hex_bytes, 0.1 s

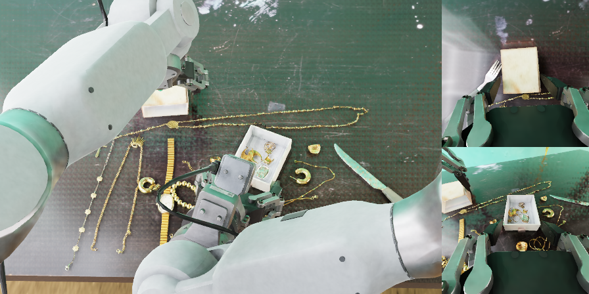R 44 875 505, 31 57 76, 92 1 -39, 78. L -86 867 641, -3 94 34, 100 0 9, 81. Camera 885, 0 85 53, 100 0 0

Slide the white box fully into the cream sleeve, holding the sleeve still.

8027FA8058127FF7F06CB80080080080980280C740
